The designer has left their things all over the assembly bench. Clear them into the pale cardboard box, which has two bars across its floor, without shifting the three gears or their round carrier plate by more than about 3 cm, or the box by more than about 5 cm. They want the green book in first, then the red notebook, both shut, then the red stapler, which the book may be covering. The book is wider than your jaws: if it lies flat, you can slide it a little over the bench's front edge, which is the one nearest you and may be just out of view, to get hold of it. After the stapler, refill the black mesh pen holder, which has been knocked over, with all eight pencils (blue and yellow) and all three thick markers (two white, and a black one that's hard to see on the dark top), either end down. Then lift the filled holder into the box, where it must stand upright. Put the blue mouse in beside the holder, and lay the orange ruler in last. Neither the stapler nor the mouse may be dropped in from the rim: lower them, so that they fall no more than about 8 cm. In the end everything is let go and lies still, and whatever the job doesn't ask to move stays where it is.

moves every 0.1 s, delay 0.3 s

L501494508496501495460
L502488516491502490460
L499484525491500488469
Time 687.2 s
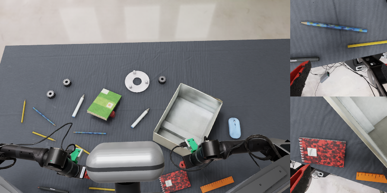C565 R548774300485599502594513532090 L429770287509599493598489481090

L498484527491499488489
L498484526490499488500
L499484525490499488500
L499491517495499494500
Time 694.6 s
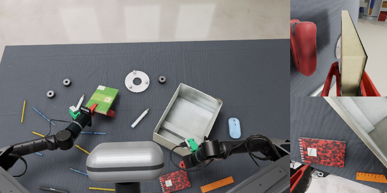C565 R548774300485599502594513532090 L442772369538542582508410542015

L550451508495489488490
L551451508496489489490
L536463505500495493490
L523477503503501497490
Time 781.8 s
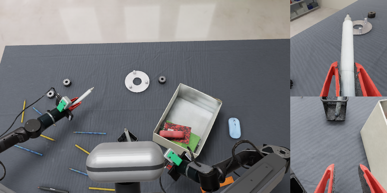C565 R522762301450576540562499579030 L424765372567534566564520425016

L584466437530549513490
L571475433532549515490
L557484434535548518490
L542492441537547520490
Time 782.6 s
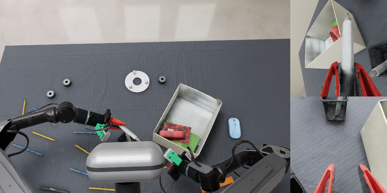C565 R522762301450576540562499579030 L476748332583555489445575464016

L505495503536528519490
L505491510533524517490
L506488512529519514490
L506487511524515511490
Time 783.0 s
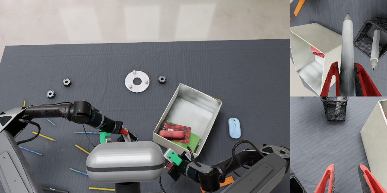C565 R522762301450576540562499579030 L478750327554584494421553531016

L506489507517511508490
L505492504510507505490
L504496500504503502490
L503499498
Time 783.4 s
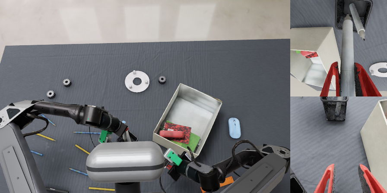C565 R522762301450576540562499579030 L478746333537592516424519562016

L502501497
L502501497
L502501497
L502501498
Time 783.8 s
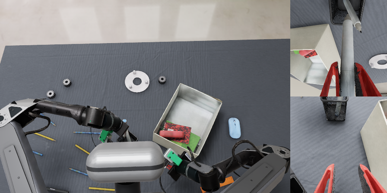C565 R522762301450576540562499579030 L478745334535592520426513566016

hold
hold
hold
hold
L499506499
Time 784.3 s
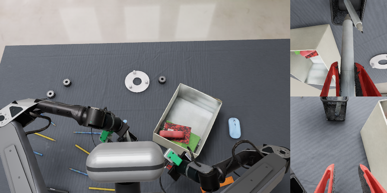C565 R522762301450576540562499579030 L479745334535592520427513567016

L499511498
L498516496
L497516496
L497517497
L497517498
L496517498
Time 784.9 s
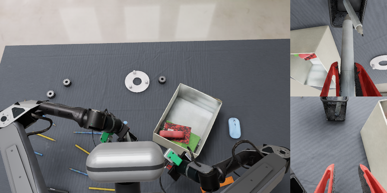C565 R522762301450576540562499579030 L479748333535591521427512567016

L496517498
L495517499
L496518499
L495518499
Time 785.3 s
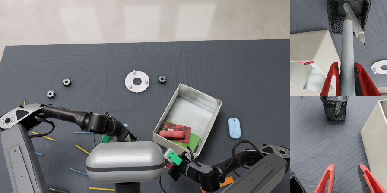C565 R522762301450576540562499579030 L479754332535591521427513567016

L496515499
L495515499
L495515500
L495517500
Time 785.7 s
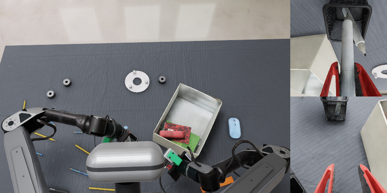C565 R522762301450576540562499579030 L478760332535591520427513567016

L495518500
L495518500
L494518500
L494518500
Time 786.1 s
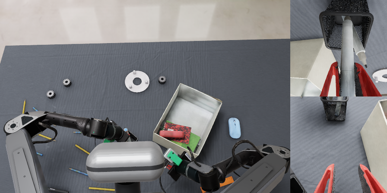C565 R522762301450576540562499579030 L478765331535591520428513568016

L494515501
L495512501
L495509502
L496505502500499501515
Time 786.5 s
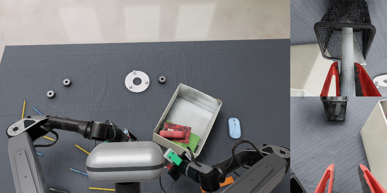C565 R522762301450576540562499579030 L478771330535591520428513568016

L496503502500499501515
L497501503500500500513
L497501502
L492478500500499500511
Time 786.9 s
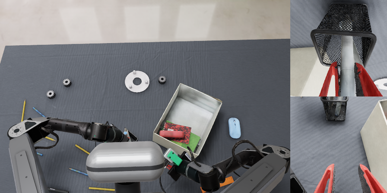C565 R522762301450576540562499579030 L477773330535592520427513568023

L487455497500499500510
L490460502502500500506
L494480507503500500500
L498497503
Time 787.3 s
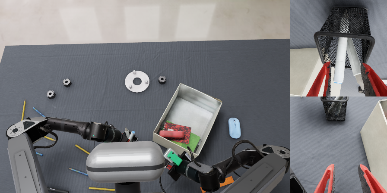C565 R522762301450576540562499579030 L476770328535592518427514567037

hold
hold
L495503499498498500500
L485510497493494500500
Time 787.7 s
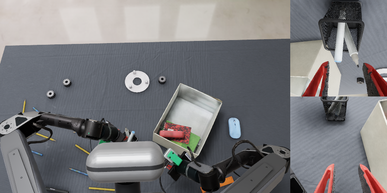C565 R522762301450576540562499579030 L474762330535592520427512568040

L471521494486488500500
L456531491480480499500
L443538485475474499500
L432542476470469499500
L424543469467464499500
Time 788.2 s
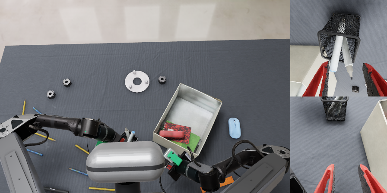C565 R522762301450576540562499579030 L468766327534593512422521558040

L419541463466459499500
L416537457466456500500
L414531453467454501500
L414524452469453502500
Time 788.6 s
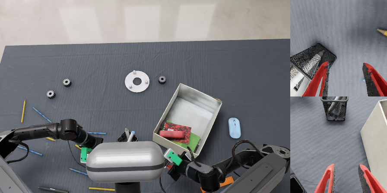C565 R522762301450576540562499579030 L446781316539591488409540510040

L415518452472453504500
L417512454475455506500
L422506456479458507500
L429501461483463508500
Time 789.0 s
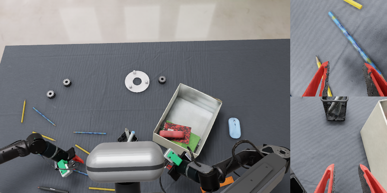C565 R522762301450576540562499579030 L418790299553582478426532442040

L439498466487470508500
L453497474491477507500
L470498483494486504500
L485499491497494502500
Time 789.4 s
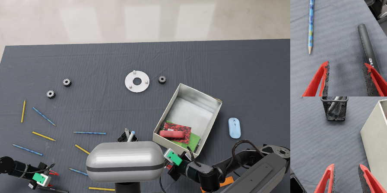C565 R522762301450576540562499579030 L393792283558580486466508406040

L494500497
hold
hold
hold
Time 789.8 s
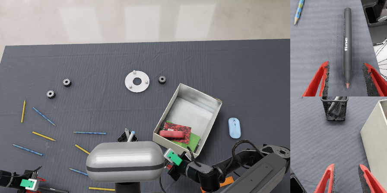C565 R522762301450576540562499579030 L383791278557582490482500402040

L501506498
L503512497
L504515495500499500500
L505514495
L505515496
L504516498
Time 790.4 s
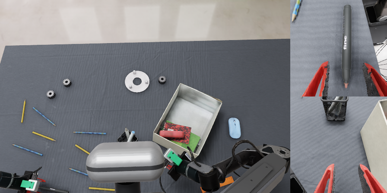C565 R522762301450576540562499579030 L383793277556582491484500401040

L505517499
L504515500
L504511500
L504508500
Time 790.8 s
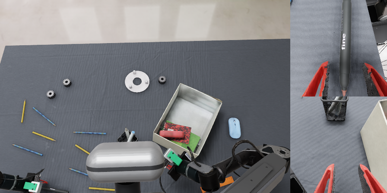C565 R522762301450576540562499579030 L384798276556582491485500401040

L503505500500501500460
L502503500500501500460
L502501501500501500474
L502501500500501500485
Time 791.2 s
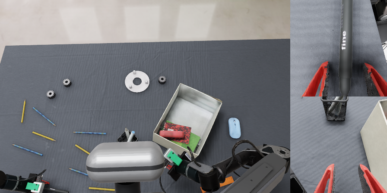C565 R522762301450576540562499579030 L384802276556582491484500401033

L502501501500501500486
L502501501501501499486
L502477501
L501454500
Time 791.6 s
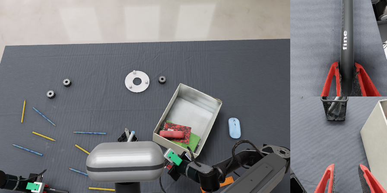C565 R522762301450576540562499579030 L384802276556582491484500401015

L498461502
L493481504502498502490
L496495501
L500497500
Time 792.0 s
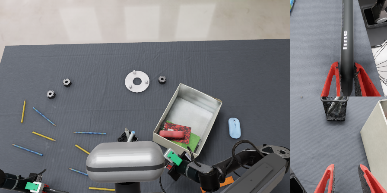C565 R522762301450576540562499579030 L386794275557581489482500402015

L500498500
L500498500
hold
hold
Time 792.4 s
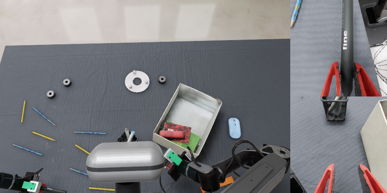C565 R522762301450576540562499579030 L385791276556582491483500401015

hold
L504500502501502499490
L515501508503508498490
L531501517507517497490
L549501529511526496490
L562498539516532495490
L571493548521538496490
L577487554526542498490
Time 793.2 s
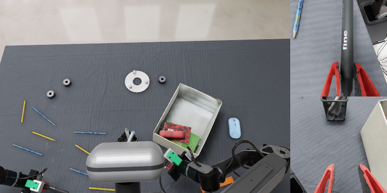C565 R522762301450576540562499579030 L390791279555583487469506405015

L582478560531544500490
L586468563536544501490
L588457563540543502490
L589446559542540503490
